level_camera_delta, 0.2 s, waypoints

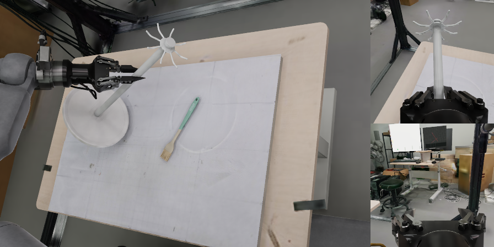R 155 730 240, -8 26 96, 100 1 8, 88. L -594 676 450, 72 69 7, 10 0 -100, 19. Camera 869, -53 78 33, 83 56 0

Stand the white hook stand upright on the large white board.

L472483536502480492481
